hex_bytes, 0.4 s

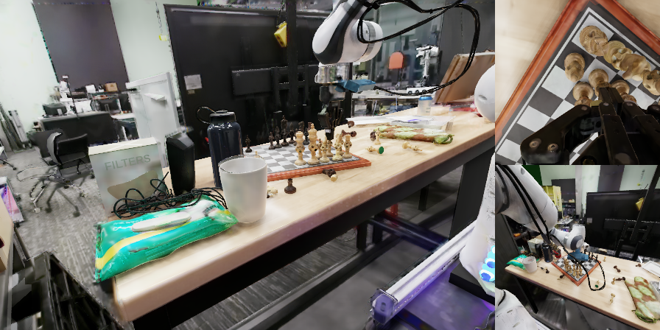R 257 182 782, -2 100 0, -70 -1 -72, 7. Camera 273, -3 31 95, 100 9 0

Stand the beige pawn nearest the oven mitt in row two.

7F37F37F5800800800FFF
